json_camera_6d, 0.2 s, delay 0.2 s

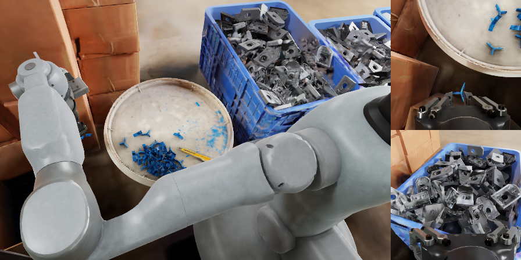R 646 -194 963, -62 -20 76, 73 -50 47, 97. L -367 9 828, -11 38 92, 65 72 -22, 18. Camera 811, 14 -54 -83
{"right": {"position": [0.646, -0.194, 0.963], "rotation": [-0.288, -0.845, -0.450, 0.732, -0.497, 0.465], "gripper": 0.097}, "left": {"position": [-0.367, 0.009, 0.828], "rotation": [0.749, -0.574, 0.330, 0.652, 0.725, -0.221], "gripper": 0.018}}

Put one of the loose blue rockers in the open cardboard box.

{"right": {"position": [0.646, -0.194, 0.963], "rotation": [-0.288, -0.845, -0.450, 0.732, -0.497, 0.465], "gripper": 0.097}, "left": {"position": [-0.493, 0.104, 0.762], "rotation": [0.576, -0.617, 0.537, 0.771, 0.628, -0.107], "gripper": 0.000}}
